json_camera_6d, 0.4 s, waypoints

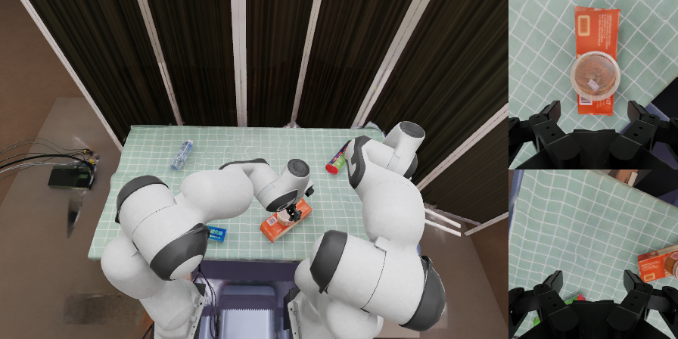R 421 60 1035, -3 52 86, -94 28 -20, 78. L 116 160 1099, -4 51 86, 61 70 -38, 85. Camera 1181, 2 -52 -85
{"right": {"position": [0.421, 0.060, 1.035], "rotation": [0.339, 0.809, -0.479, -0.940, 0.277, -0.198], "gripper": 0.078}, "left": {"position": [0.116, 0.160, 1.099], "rotation": [0.792, -0.507, 0.340, 0.609, 0.697, -0.379], "gripper": 0.085}}

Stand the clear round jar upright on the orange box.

{"right": {"position": [0.420, 0.060, 1.035], "rotation": [0.338, 0.808, -0.483, -0.941, 0.278, -0.195], "gripper": 0.078}, "left": {"position": [0.103, 0.165, 1.080], "rotation": [0.793, -0.510, 0.334, 0.609, 0.685, -0.399], "gripper": 0.085}}
